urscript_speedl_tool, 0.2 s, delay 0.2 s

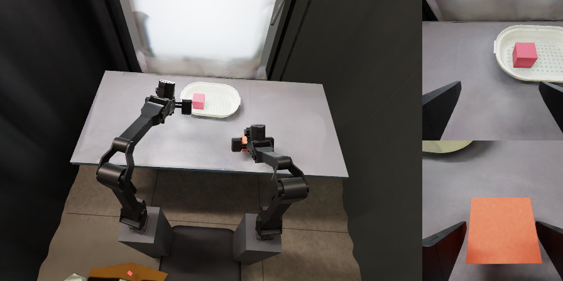R 204 925 573, -3 72 69, 100 0 4, 76. L -149 771 667, 6 66 75, 100 -1 -7, 86. Camera 972, 2 85 53, 100 -3 0

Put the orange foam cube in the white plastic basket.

speedl(in_tool([0.001, -0.002, -0.003, 0.02, 0.01, 0.01]), a=5) # right
rq_move(159) # right
speedl(in_tool([0.000, 0.000, 0.000, 0.00, 0.00, 0.00]), a=5) # left
rq_move(0) # left
